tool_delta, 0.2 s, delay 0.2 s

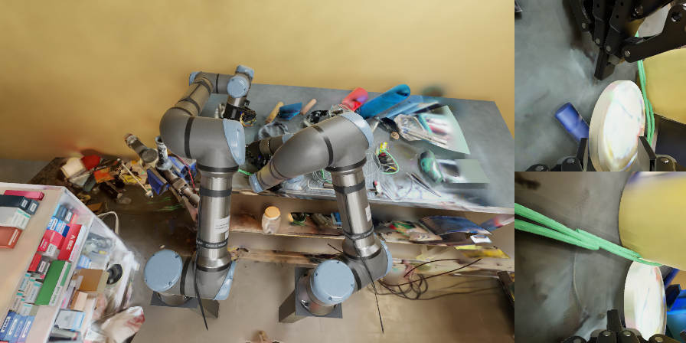R -70 1065 730, -75 62 24, -64 -77 1, 0. L -121 1029 784, -30 83 -48, -44 -56 -70, 49. Camera 1088, 2 86 51, 100 -2 0

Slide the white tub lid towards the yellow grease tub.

R497500507500500500499 L500500500500500500499
